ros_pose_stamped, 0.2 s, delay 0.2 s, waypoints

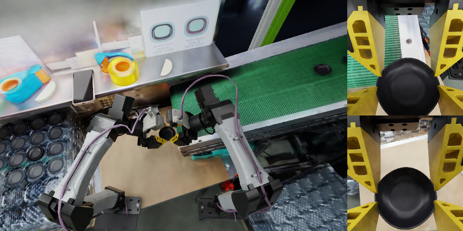R 220 -10 301, -7 80 -60, 100 8 -1, 54. L 217 25 298, 7 -86 -50, -100 -9 2, 58. Camera -90 -33 927, 52 3 -85, 3 -100 -2
right_pose: {position: {x: 0.2196, y: -0.0100, z: 0.3009}, orientation: {x: -0.610, y: -0.655, z: -0.299, w: 0.331}}
right_gripper: {position: 0.0541}
left_pose: {position: {x: 0.2169, y: 0.0251, z: 0.2984}, orientation: {x: 0.643, y: -0.581, z: 0.361, w: 0.343}}
left_gripper: {position: 0.0582}

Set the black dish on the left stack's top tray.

right_pose: {position: {x: 0.2195, y: -0.0102, z: 0.3011}, orientation: {x: -0.611, y: -0.655, z: -0.298, w: 0.331}}
right_gripper: {position: 0.0784}
left_pose: {position: {x: 0.2187, y: 0.0260, z: 0.2986}, orientation: {x: 0.643, y: -0.583, z: 0.362, w: 0.339}}
left_gripper: {position: 0.0513}
